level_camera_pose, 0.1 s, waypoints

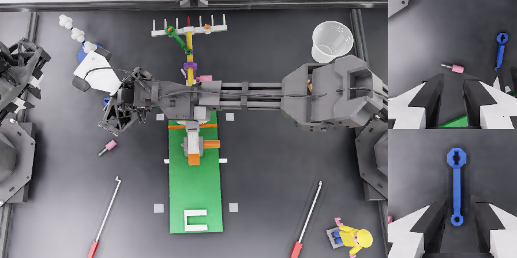R -176 747 284, -43 87 25, 49 -1 87, 21. L -304 595 234, 0 100 0, 49 0 87, 16. Camera 800, -1 96 29, 100 1 0
R456687321457587525549499587021 L424649309500600500549500587016

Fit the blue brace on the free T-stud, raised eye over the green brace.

R454691322457587524549500587022 L424649309501600500549500587017
